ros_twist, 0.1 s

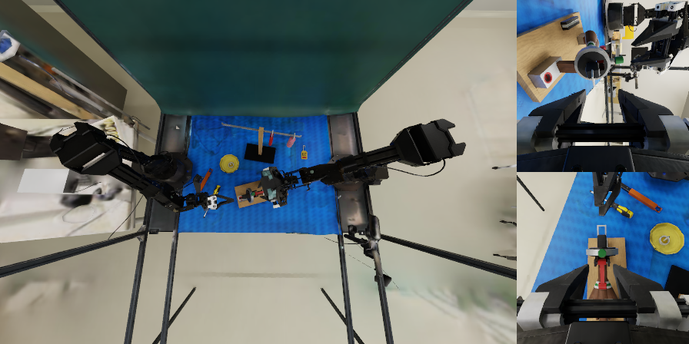R -119 -5 198, -18 67 -71, 97 26 0, 33. L -153 126 156, 11 -96 -26, -5 -27 96, 40. Camera -158 7 802, 20 0 -98, 1 -100 0

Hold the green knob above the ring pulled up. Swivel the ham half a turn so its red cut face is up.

right_twist: {linear: {x: 0.000, y: 0.000, z: 0.000}, angular: {x: 0.00, y: 0.00, z: 0.00}}
right_gripper: {position: 0.034}
left_twist: {linear: {x: 0.009, y: -0.010, z: -0.043}, angular: {x: 0.18, y: 0.28, z: 0.47}}
left_gripper: {position: 0.041}
